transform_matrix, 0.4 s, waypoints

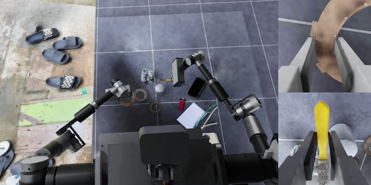R 569 -175 132, 8 20 -98, -100 4 -7, 10. L 461 159 108, 0 -1 -100, 14 -99 1, 17. Camera -6 54 1491, 34 -1 -94, -6 -100 -1
right matrix: -0.024 -0.997 0.076 0.569 -0.980 0.038 0.195 -0.175 -0.198 -0.070 -0.978 0.132; gripper: 0.010
left matrix: 0.991 0.137 -0.001 0.461 0.137 -0.991 -0.010 0.159 -0.002 0.010 -1.000 0.108; gripper: 0.017

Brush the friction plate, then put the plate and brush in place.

right matrix: -0.107 -0.990 0.097 0.606 -0.972 0.124 0.197 -0.226 -0.207 -0.073 -0.976 0.070; gripper: 0.000
left matrix: 0.990 0.141 -0.004 0.459 0.141 -0.990 -0.008 0.160 -0.005 0.007 -1.000 0.107; gripper: 0.000
